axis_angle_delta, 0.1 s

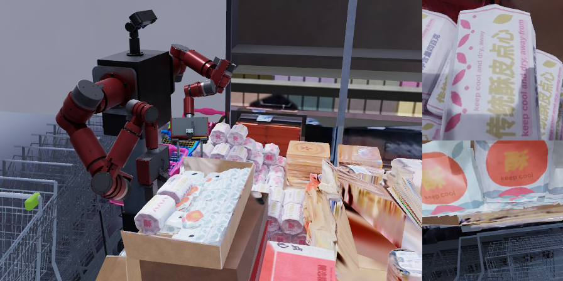R 293 -436 261, 2 1 -100, -2 -100 -1, 78. L 309 -168 303, 28 -64 -72, -92 -39 0, 78. Camera 945 -1677 954, -32 88 -34, 94 34 0

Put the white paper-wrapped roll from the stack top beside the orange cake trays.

left position: -0.4 -0.1 -0.1; rotation: 0.25 0.15 -0.96 1.0; gripper: 7.7
